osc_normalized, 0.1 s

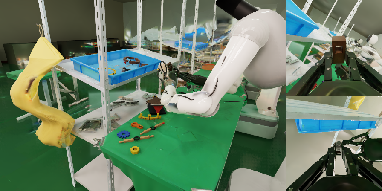R 402 -158 267, 85 46 27, -39 88 -29, 11. L 431 -131 310, 35 -91 23, -82 -18 54, 28. Camera 2 988 551, 47 -81 -35, -86 -51 0

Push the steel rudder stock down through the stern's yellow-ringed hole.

[-0.005, -0.004, -0.006, 0.000, 0.000, 0.000, 0.50, 0.000, -0.002, 0.000, 0.000, 0.000, 0.000, 0.69]
